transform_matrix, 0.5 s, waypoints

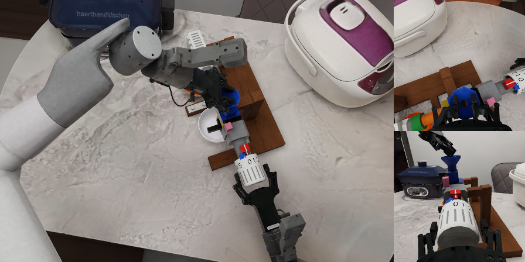R 335 -83 179, 89 46 3, 46 -89 -5, 69. L 485 7 290, 13 -70 -71, -98 -19 0, 20. Camera 178 29 949, 30 5 -95, 16 -99 0
right matrix: -0.004 0.461 0.887 0.335 -0.053 -0.886 0.460 -0.083 0.999 -0.045 0.028 0.179; gripper: 0.069
left matrix: 0.131 -0.983 0.131 0.485 -0.694 -0.185 -0.696 0.007 0.708 0.000 -0.706 0.290; gripper: 0.020

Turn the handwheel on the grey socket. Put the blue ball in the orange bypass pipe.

right matrix: -0.082 0.476 0.875 0.286 -0.097 -0.878 0.468 -0.108 0.992 -0.047 0.119 0.180; gripper: 0.070
left matrix: 0.131 -0.983 0.131 0.478 -0.694 -0.185 -0.696 0.046 0.708 0.000 -0.706 0.341; gripper: 0.061
